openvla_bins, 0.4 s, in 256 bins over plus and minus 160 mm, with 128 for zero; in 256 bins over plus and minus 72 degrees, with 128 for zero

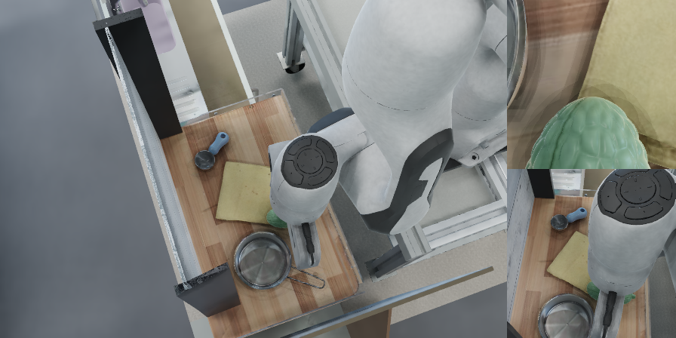R 68 77 970, -1 30 95, -18 -94 30, 41. Camera 980, 0 -30 -95

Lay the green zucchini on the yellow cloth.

124 124 118 128 128 129 110
